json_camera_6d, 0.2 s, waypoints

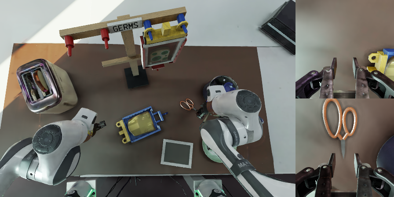R 297 57 701, 0 15 99, 65 -75 12, 36. L -261 152 649, -3 15 99, 92 -38 8, 36. Camera 763, 2 -15 -99
{"right": {"position": [0.297, 0.057, 0.701], "rotation": [-0.764, -0.638, 0.096, 0.645, -0.755, 0.118], "gripper": 0.036}, "left": {"position": [-0.261, 0.152, 0.649], "rotation": [-0.390, -0.912, 0.127, 0.921, -0.382, 0.082], "gripper": 0.036}}

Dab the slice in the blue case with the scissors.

{"right": {"position": [0.292, 0.059, 0.704], "rotation": [-0.765, -0.638, 0.082, 0.643, -0.756, 0.124], "gripper": 0.036}, "left": {"position": [-0.261, 0.152, 0.649], "rotation": [-0.387, -0.913, 0.127, 0.922, -0.380, 0.079], "gripper": 0.035}}
